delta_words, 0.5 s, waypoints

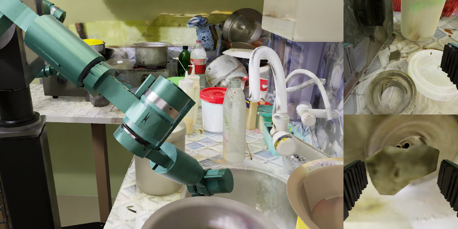R 177 659 624, 41 91 9, 0 -10 100, 66. L -223 383 1470, 90 38 21, 23 -1 -97, 80. Camera 503, 0 35 94, 100 0 0

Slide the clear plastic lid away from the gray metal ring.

R tipaway 1 open 14
